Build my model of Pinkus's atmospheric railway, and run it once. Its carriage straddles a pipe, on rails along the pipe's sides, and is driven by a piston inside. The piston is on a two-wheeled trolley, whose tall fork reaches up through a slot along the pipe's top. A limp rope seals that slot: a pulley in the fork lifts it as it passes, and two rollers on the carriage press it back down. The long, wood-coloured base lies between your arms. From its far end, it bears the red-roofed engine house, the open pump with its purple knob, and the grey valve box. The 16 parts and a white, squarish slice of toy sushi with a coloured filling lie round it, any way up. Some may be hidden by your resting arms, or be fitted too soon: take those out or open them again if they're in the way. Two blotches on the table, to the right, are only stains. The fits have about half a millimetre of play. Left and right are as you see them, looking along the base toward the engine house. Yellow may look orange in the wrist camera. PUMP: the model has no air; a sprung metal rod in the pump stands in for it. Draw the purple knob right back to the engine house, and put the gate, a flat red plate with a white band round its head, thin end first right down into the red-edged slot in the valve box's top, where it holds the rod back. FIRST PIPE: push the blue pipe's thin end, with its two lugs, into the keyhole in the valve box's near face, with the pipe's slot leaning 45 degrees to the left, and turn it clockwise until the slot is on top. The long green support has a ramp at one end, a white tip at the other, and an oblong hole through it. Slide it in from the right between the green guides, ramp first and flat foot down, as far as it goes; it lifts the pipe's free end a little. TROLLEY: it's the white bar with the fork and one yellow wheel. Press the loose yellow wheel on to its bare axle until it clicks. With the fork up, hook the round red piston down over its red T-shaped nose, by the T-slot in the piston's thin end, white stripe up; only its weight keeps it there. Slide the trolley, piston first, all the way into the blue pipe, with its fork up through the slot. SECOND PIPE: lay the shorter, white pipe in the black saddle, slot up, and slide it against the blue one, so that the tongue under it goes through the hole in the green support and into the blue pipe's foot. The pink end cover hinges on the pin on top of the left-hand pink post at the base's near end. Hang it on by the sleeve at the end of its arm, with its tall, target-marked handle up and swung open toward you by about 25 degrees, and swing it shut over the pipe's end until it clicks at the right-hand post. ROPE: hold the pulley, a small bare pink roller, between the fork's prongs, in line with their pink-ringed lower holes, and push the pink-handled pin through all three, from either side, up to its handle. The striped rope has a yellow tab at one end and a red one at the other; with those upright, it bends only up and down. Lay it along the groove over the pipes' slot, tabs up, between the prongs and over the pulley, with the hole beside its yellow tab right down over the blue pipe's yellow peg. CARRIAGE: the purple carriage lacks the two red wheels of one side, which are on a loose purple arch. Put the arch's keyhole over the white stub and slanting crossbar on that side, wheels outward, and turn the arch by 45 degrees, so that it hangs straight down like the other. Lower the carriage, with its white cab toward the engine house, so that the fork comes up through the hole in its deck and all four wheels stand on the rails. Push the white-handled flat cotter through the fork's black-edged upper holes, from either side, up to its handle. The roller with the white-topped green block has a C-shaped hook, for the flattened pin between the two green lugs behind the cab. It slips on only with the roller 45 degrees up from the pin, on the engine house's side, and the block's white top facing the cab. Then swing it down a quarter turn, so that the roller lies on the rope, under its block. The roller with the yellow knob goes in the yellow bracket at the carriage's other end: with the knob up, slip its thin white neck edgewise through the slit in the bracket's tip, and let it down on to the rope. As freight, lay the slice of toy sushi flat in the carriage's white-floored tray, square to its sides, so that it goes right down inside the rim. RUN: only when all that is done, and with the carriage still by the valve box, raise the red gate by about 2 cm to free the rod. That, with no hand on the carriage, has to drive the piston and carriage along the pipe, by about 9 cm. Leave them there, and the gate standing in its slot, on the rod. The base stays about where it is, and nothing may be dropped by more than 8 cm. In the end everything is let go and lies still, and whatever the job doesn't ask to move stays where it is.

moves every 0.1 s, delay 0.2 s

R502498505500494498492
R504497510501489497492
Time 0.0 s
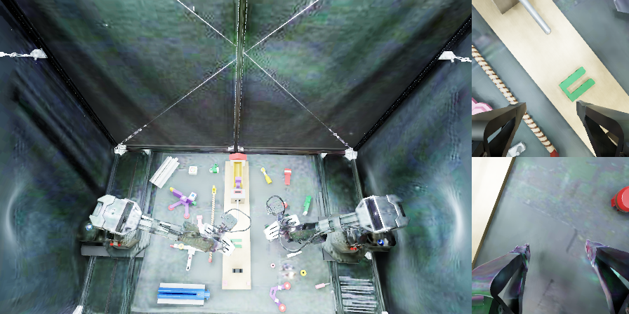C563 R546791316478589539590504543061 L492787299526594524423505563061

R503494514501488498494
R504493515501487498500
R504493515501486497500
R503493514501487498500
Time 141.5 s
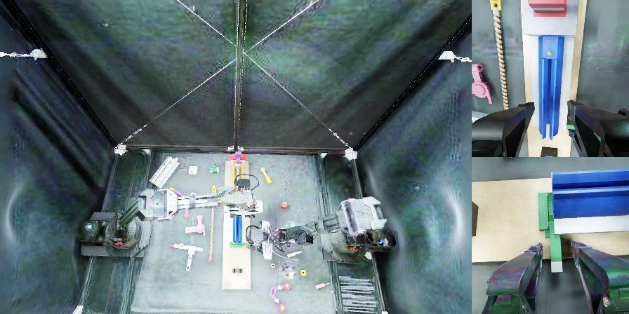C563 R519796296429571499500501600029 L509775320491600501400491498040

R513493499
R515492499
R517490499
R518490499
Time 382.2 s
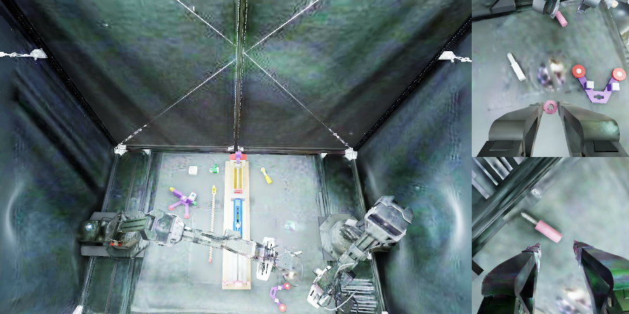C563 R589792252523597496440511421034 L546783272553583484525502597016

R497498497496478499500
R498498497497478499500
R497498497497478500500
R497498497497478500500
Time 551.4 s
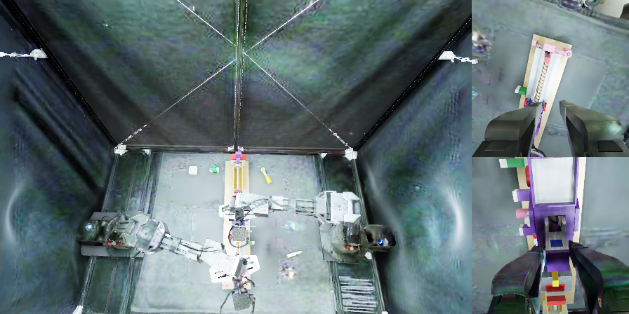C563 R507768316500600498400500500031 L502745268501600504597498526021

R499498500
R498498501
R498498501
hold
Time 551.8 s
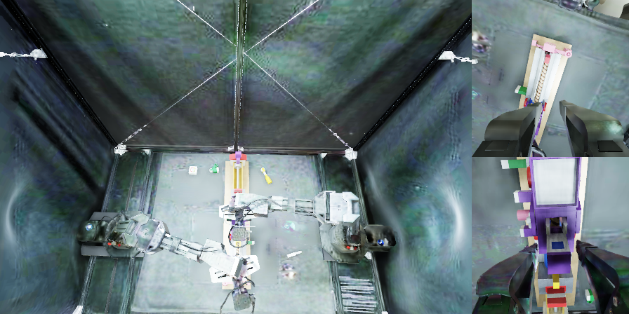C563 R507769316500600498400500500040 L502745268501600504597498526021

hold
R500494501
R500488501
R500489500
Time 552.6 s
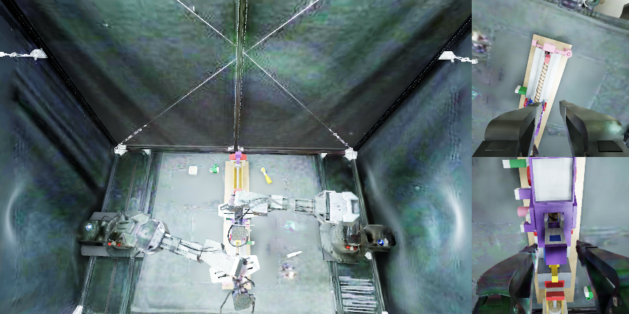C563 R507765316501600497400501500040 L502745268501600504597498526021

R500480500
R500486500
R500490500
R500492500
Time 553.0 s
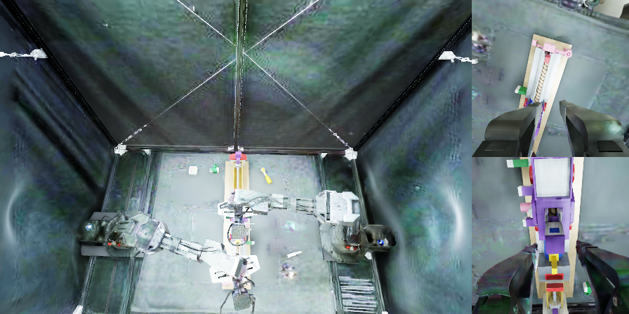C563 R507761316502600497400502500040 L502745268501600504597498526021

R501493500
R500493500
R500493500
R500495500
R500496500
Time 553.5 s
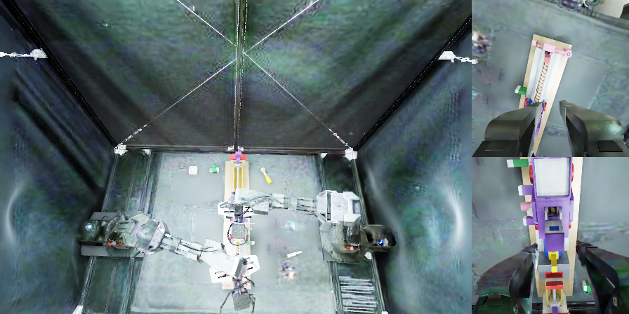C563 R507760317501600497400501500040 L502745268501600504597498526021

hold
hold
hold
hold
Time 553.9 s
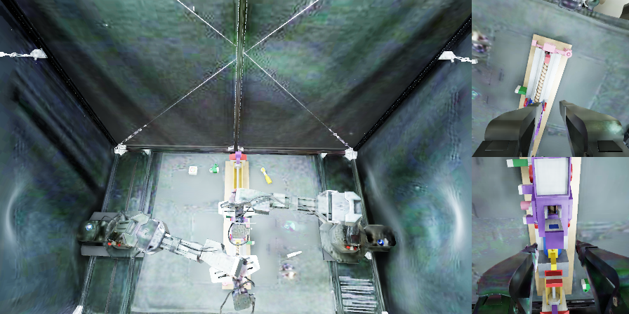C563 R507759317500600497400500500040 L502745268501600504597498526021

hold
R500494500501501502492
R500489499501503504492
R500485500501504505495
R500485500501505505500
R501486500501505504500
R501486500501505504500
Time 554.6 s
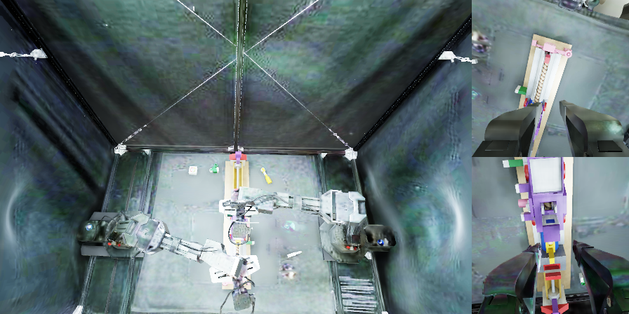C563 R507754317495600498400495504033 L502745268501600504597498526021

R501489500500504503500
R501489499500504504500
R500487500500504505500
R500486500500505505500
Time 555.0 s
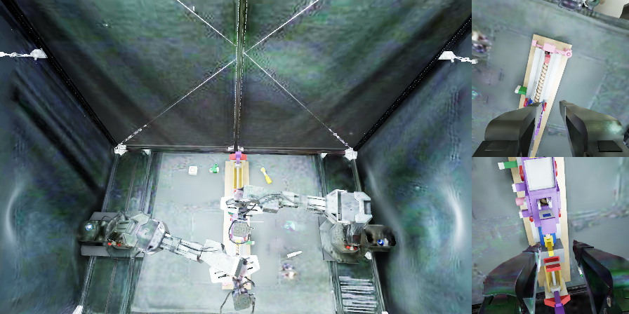C563 R507749317490599499401490509033 L502745268501600504597498526021

R501488499500505504500
R501487499500505504500
R500486499500505504500
R500490500500504504500
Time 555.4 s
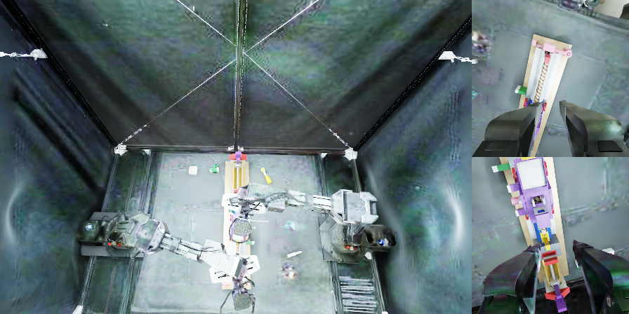C563 R507743317483599500402483514033 L502745268501600504597498526021

R499489500500504504500
R499487500500504505500
R498486500500504505500
R498485501500505505500
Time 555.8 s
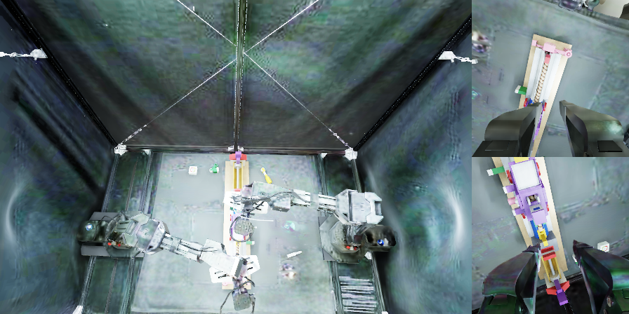C563 R507738317478598501404478519033 L502745268501600504597498526021

R498485501500505505500
R498484500500505506500
R498488500500504505500
R498487500500504505500
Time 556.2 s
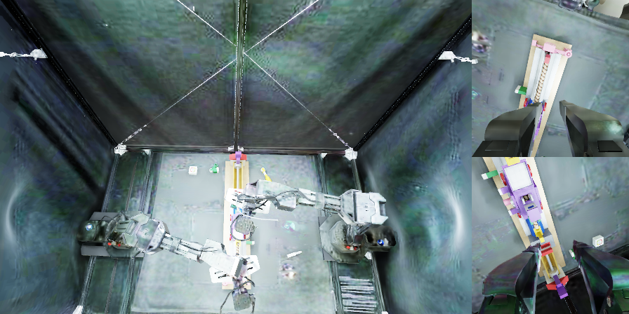C563 R507732317472596502407473524033 L502745268501600504597498526021

R499487500500504504500
R499485499499504505500
R500485498499504505500
R499485498499504506500
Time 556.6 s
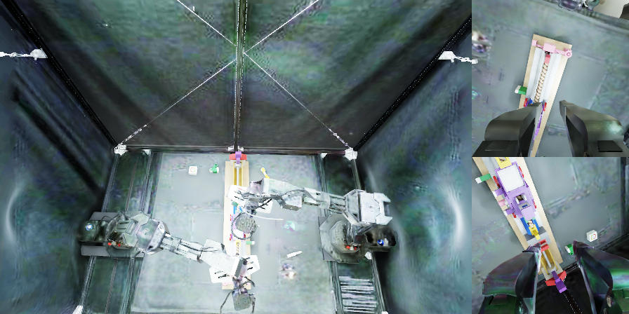C563 R507727317467594503410467529033 L502745268501600504597498526021

R499486498499504506500
R498488498499504505500
R502490496499504503500
R505491494499503503500
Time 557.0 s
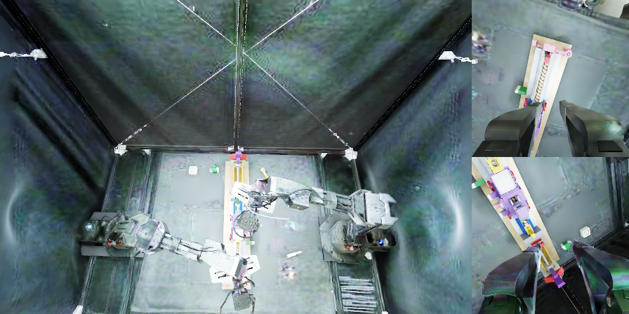C563 R508721317461592504414462533033 L502745268501600504597498526021

R507491492499503503500
R508493491498503503500
R508496490498503502500
R508498491498503502500
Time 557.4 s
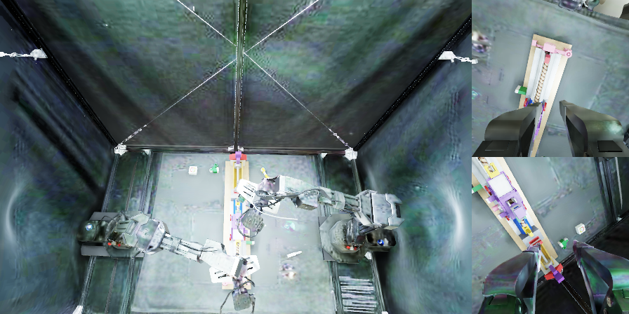C563 R510715316455589505418457538033 L502745268501600504597498526021

R508498491498502502500
R506501493
R507505491498501500500
R509508489497502499500
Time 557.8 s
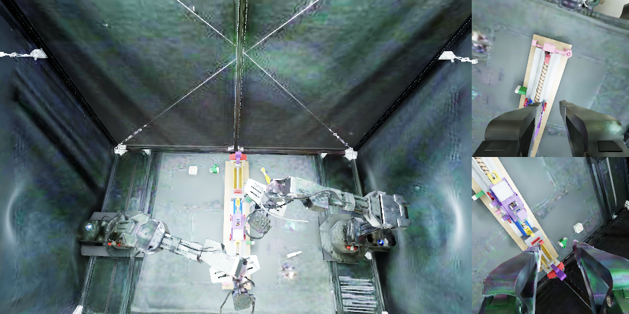C563 R513710313451587505422454541033 L502745268501600504597498526021

R511509488497502499500
R511509488497502499500
R511510488497501499500
R511509487497501498500
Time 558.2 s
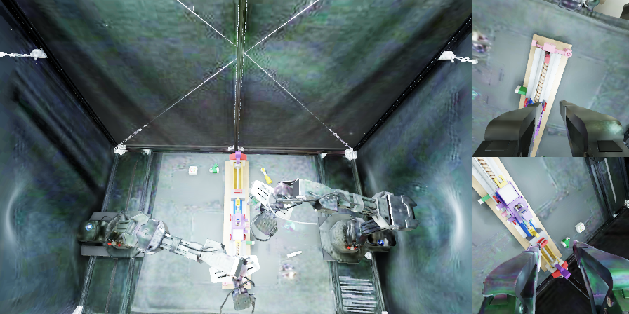C563 R518709311449586504424453544033 L502745268501600504597498526021

R511510488497501498500
R510510489498501498500
R510511489498501498500 L497499505
R510511488497501498500 L495498510
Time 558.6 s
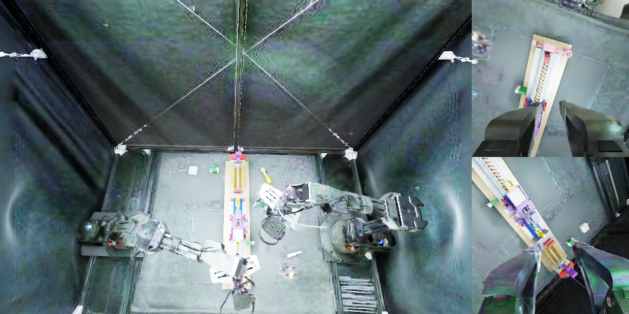C563 R523708308448586503425453547033 L502745268501600504597498526021

R510511488497501499500 L493497514
R510512489497501499500 L493496518
R510512488497501499500 L493497519
R510512488497501498500 L493497519
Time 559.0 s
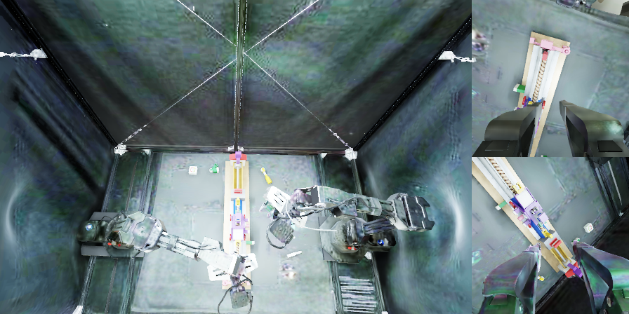C563 R528708305447585501427453550033 L500745270501600504597498525021

R510512488498501498500 L493497518
R509513488498500498500 L493498516
R509513489498500498500 L493498516
R509513489497500498500 L493498517
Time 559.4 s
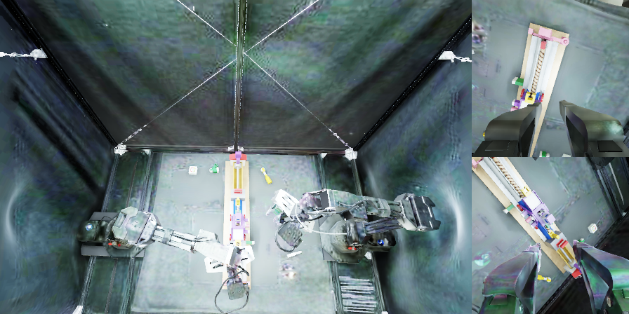C563 R533708301445584499428454552033 L497744275501600504597498525021

R510513489497500498500 L492498517
R510512489497500498500 L493498518
R509512488497500498500 L493499518
R509513487497500498500 L492499518
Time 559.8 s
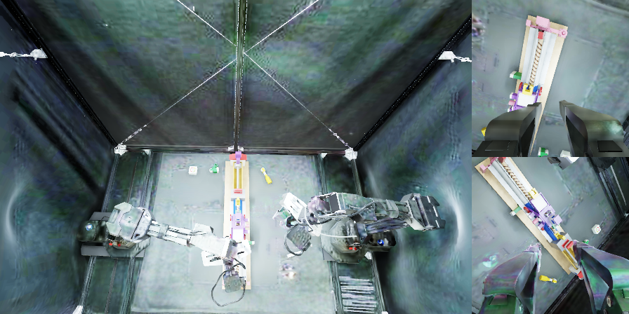C563 R538707298444583497430454554033 L495743280501600504597498525021

R509513488497500499500 L492499518
R508513489 L494500516
R507513489498500498500 L493500516
R508514489497499498500 L493499516
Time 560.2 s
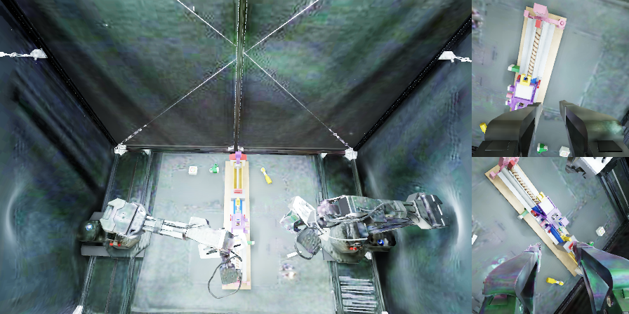C563 R543707295442581494431454556033 L492742285501600504597498525021

R508515489497499498500 L493499517
R508515489497499498500 L493499518
R508515487497499498500 L492500518
R509514487497499497500 L492501518
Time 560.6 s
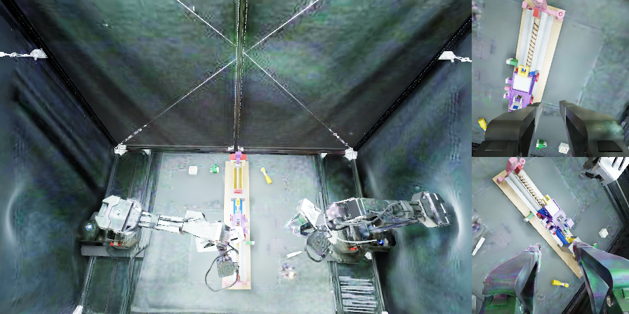C563 R548707292440579491432454557033 L490741290501600504597498525021

R508514488497499497500 L493501517
R507515489498499497500 L494501516
R505519490498499496500 L493501516
R505522490498499495500 L493501517
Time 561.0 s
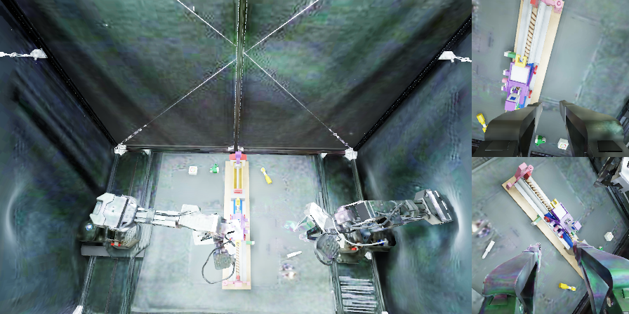C563 R553708289438578488432456559033 L488740295502600504597498525021

R504524491498500495500 L492501518
R505524490498500494500 L492501518
R505524489498499494500 L492501518
R505524490499499494500 L492501518
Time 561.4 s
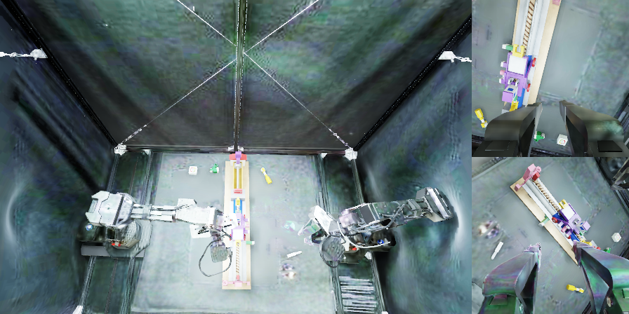C563 R557711286439578485432458560033 L485739300502600504597497525021

R504524490498499494500 L492501518
R502522492499499495500 L494502515
R500524494499501494500 L494502514
R498526495500502492500 L493502515
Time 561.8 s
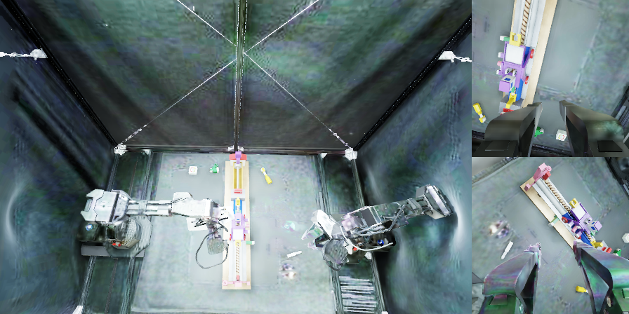C563 R560715284441579482430462561033 L482738305502600504597497525021

R497528495500503491500 L492502517
R497529496501503491500 L492502519
R496531496501503491500 L492502518
R496531496501503491500 L492502518
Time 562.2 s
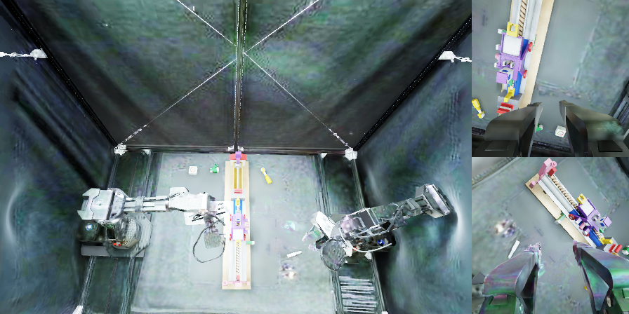C563 R561719283444581482431466564033 L480737310502600504597497525021

R496532496501503490500 L492502518
R496527496501502491500 L493503514
R496527496501502491500 L496503508
R496528496501503491500 L498505504
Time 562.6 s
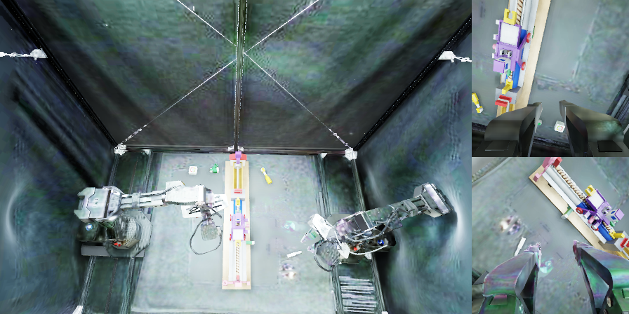C563 R562725283448583483432471567033 L478736315502600504597497525021

R496531497501503490500 L500505503
R496532497501503490500 L499505503
R497532497501504490500 L499505503
R497531497501504490500 L500505503
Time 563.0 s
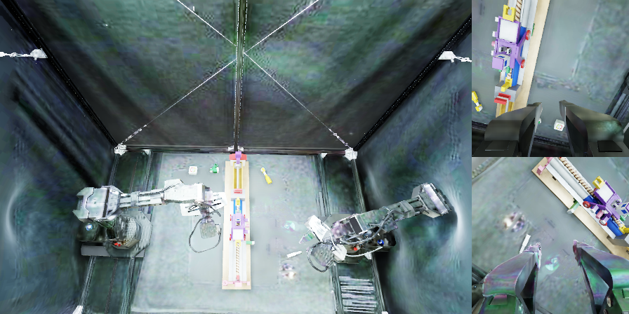C563 R562730283452586484433475570033 L477736316502600504597497525021

R497527498502503491500 L500504502
R497528498502503491500 L500504501
R498529499502504490500 L500504500
R498530498502503489500 L500503500
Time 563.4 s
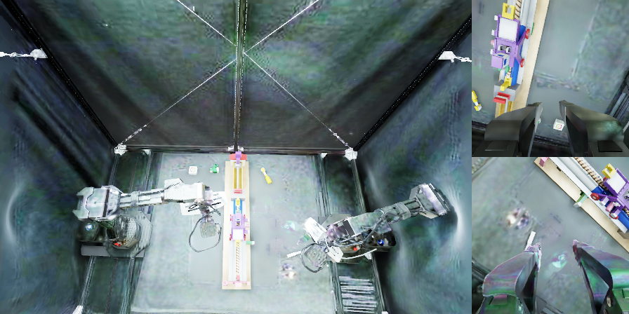C563 R561736283457589486435480573033 L477737317502600504597497525021

R499531498502503489500 L501502500
R499531499502504490500
R500531499502504490500
R499524499502503492500
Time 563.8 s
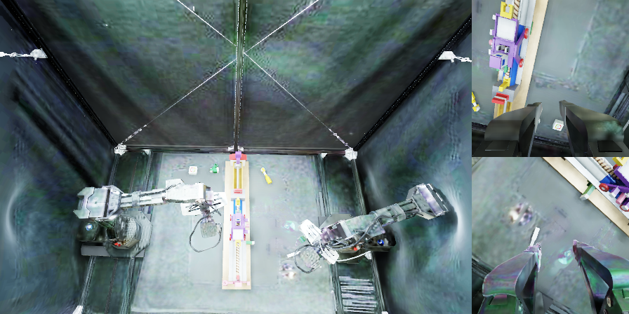C563 R561742282463592488437484576033 L477737317501600504597498525021

R499524499502503491500
R500527499502503491500
R500530500503504490500
R501530500503504489500
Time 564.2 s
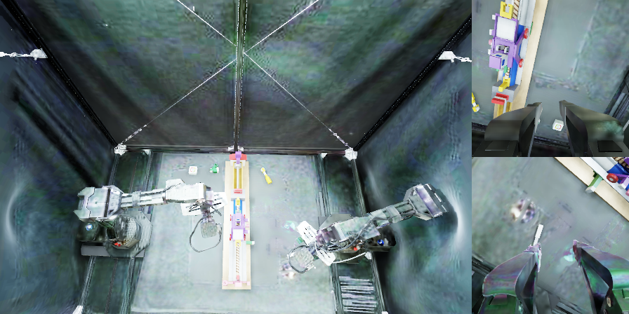C563 R561747282468594490439488579033 L477738317501600504597498525021

R501530500503504489500
R501529500502504490500
R501529500503504490500
R501529500503504490500
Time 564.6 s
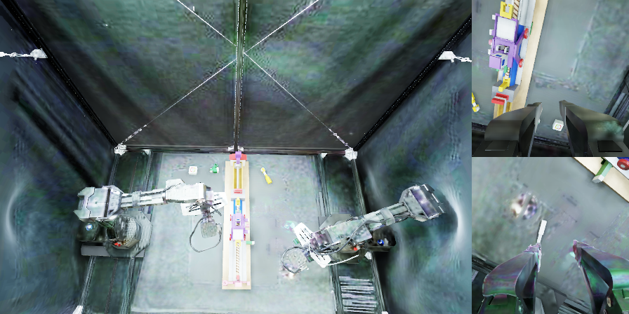C563 R561753282475597492443492581033 L477738317501600504597498525021

R502529501503504490500
R502529501503504490500
R503529501503505489500
R503526501503504490500
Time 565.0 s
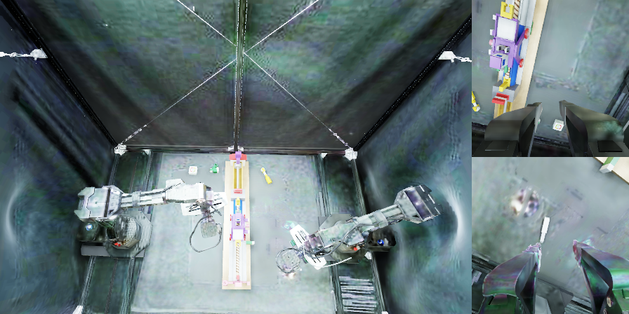C563 R561759282482598494446495584033 L477737317501600504597498525021

R503526501503504491500
R503527501503504490500
R504528501504504490500
R504528501504505490500
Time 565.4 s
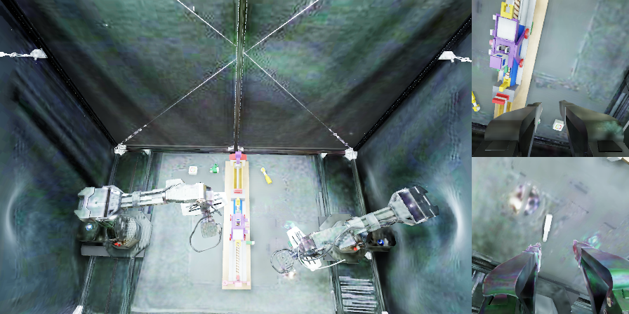C563 R561764282489599497451498587033 L477737317501600504597498525021

R504528502504504490500
R504525502503503491500
R505525502504503491500
R505526502504504491500
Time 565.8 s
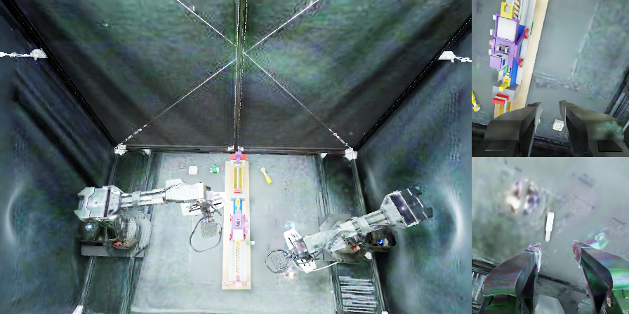C563 R561770282497600500456499590033 L477737317501600504597498525021

R505526502504504491500
R505525502504503491500
R505524502504503491500
R504522501503503492500
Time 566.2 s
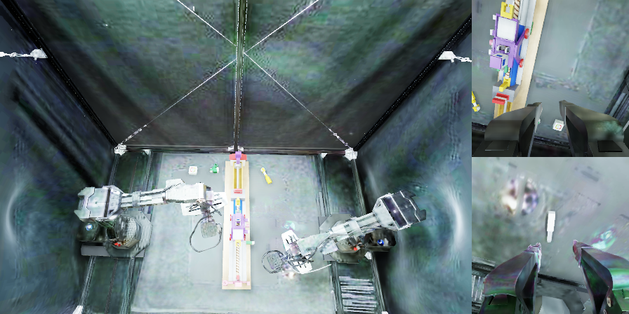C563 R561776282505600502460500592033 L477737317501600504597498525021

R503518501503502494500
R502516501503502495500
R502515501503502495500
R502515501503502495500
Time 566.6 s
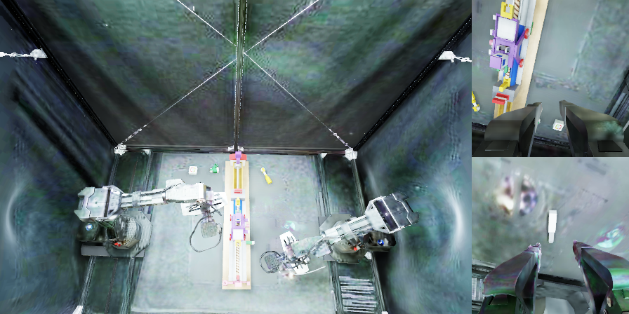C563 R562781282511599504464500593033 L477737317501600504597498525021

R502515501503502495500
R501514501502501496500
R501513501502501496500
R501512501502501496500
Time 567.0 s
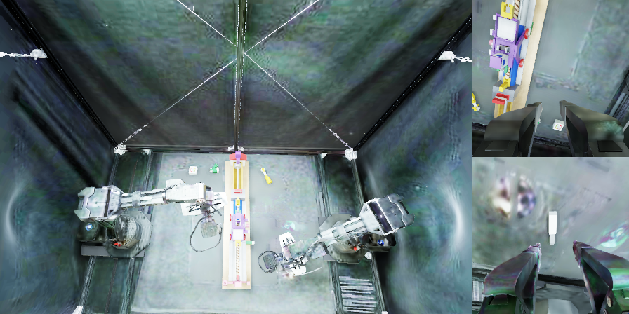C563 R562784282515599506467500594033 L477737317501600504597498525021

R502512501502501496500
R502511501502501496500
R502511501502501496500
R502512501502502496500
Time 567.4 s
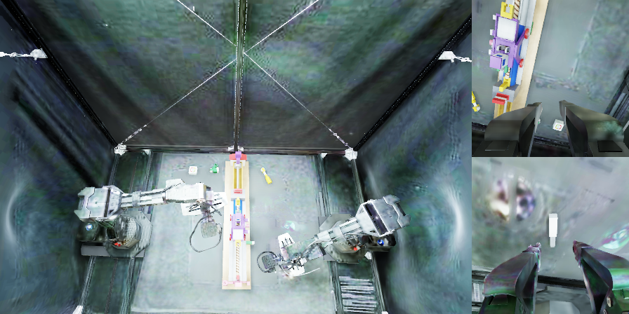C563 R562786282517598506468500595033 L477737317501600504597498525021

R502512502502501496500
R502512502502501496500
R502511501502501497500
R502511501502501497500
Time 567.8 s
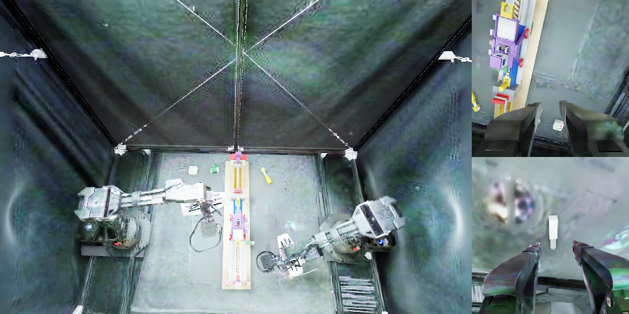C563 R562788283520598507470499595033 L477737317501600504597498525021

R502511501502501496500
R502510501502501497500
R503508501502501497500
R503507502
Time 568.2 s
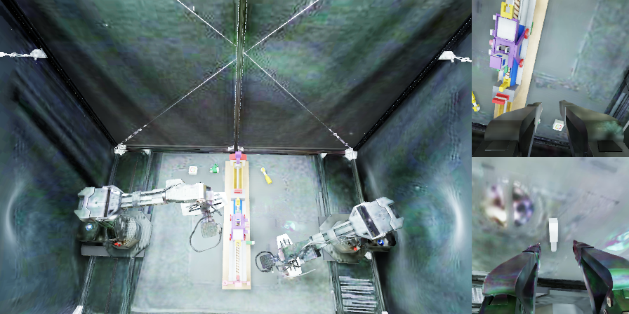C563 R562790282522597508471499596033 L477737317501600504597498525021

R503506501
R503506501
R503506502
R502505501
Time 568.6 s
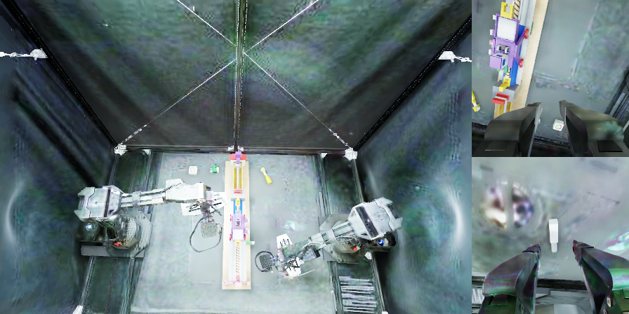C563 R562790282522597508472499596033 L477737317501600504597498525021

R502503500
R502502500
R501501500
hold
